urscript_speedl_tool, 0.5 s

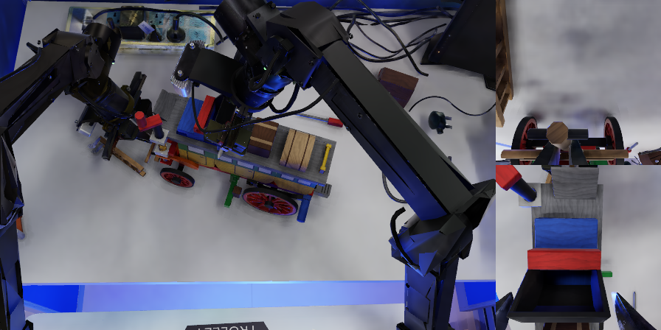R 7 638 343, -33 94 9, 30 1 95, 83. L -130 807 383, 48 87 -14, 29 0 96, 10. Camera 856, 5 92 38, 100 -6 0

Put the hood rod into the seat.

speedl(in_tool([0.001, -0.001, -0.088, 0.00, 0.00, 0.00]), a=5) # right
rq_move(10) # right
speedl(in_tool([0.000, 0.000, 0.000, 0.00, 0.00, 0.00]), a=5) # left
rq_move(255) # left
